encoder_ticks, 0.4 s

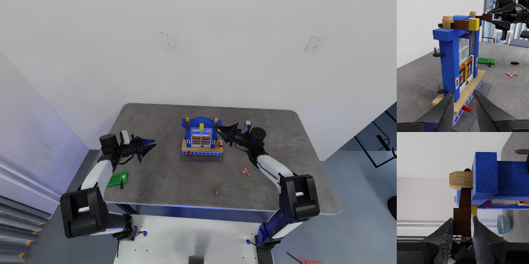R joints 12 93 58 40 -50 91, 417 -82 287, 48 88 0, 0 0 -100, 18. L joints 17 78 46 3 76 29, 343 230 244, 49 -86 -14, -87 -49 1, 21. Camera -105 -5 890, 64 3 -77, 5 -100 1
2187,3112,2702,2499,1478,3083,18,2239,2936,2575,2078,2909,2378,21

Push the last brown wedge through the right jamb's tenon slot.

2183,3138,2731,2496,1474,3085,0,2239,2936,2575,2078,2909,2378,22
